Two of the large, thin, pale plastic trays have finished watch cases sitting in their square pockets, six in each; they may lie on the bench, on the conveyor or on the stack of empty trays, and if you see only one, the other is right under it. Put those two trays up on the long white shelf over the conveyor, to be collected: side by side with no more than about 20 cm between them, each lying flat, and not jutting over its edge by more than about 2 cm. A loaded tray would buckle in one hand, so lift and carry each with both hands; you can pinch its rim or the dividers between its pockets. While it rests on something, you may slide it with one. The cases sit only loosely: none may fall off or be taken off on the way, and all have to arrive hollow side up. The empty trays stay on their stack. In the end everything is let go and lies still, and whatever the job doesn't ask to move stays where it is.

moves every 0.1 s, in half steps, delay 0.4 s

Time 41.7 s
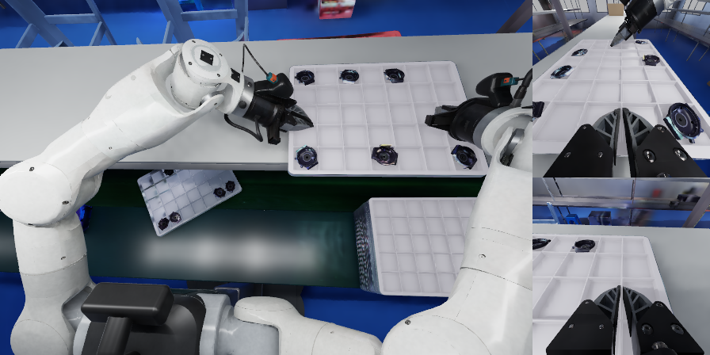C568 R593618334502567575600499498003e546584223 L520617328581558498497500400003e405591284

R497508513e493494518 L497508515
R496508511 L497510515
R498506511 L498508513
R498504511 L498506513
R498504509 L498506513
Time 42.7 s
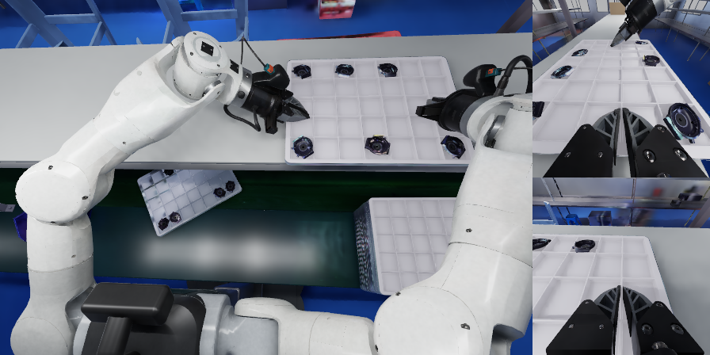C568 R592621342502567574600500498003e546584230 L519620335581558498497500400003e409595285

R497502507 L500504508
R497502507 L500504508
R497502505 L499504506
R497502505 L499504506
R497502505 L497504507
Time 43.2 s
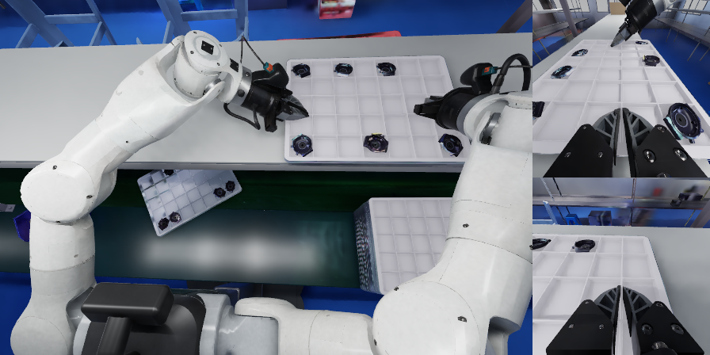C568 R591621343502567574600500498003e546584231 L519620337581558498497500400003e410596285

R497502505 L499506506
R497502507 L500504508
R499502506 L500504508
R497502505 L499504506
L499504504
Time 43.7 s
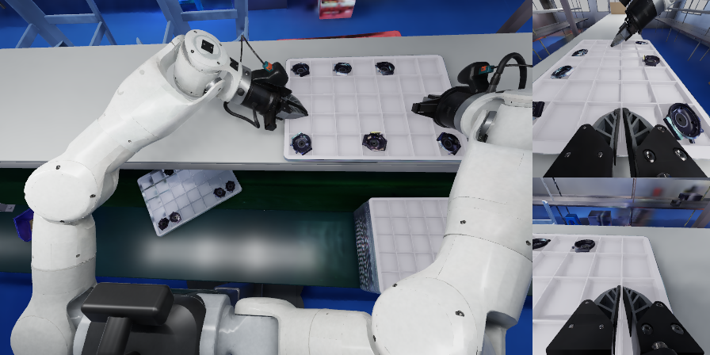C568 R591622345502567574600500497003e546584232 L518621338581558498498500400003e410596286

L498504502
L498504502
hold
hold
hold
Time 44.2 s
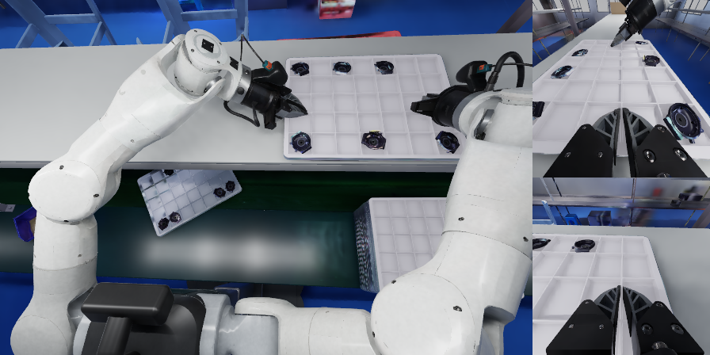C568 R591623346502567574600500497003e546585233 L518621339581558498497500400003e411597286

R498502500 L500504502
R498504500 L500506502
L500504500
R498504500 L500504500
R500504500 L500506500
hold
R500504500 L502504500
R500506500 L502506500
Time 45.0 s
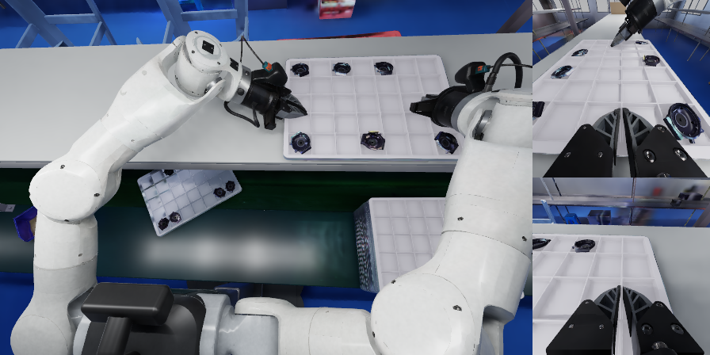C568 R591623346502567574600500497003e546585233 L518622340581558498497500400003e411598286

R500504500 L502504500
R500504500 L500504500
R500504500 L500504500
R500504500
R500504500 L502504500
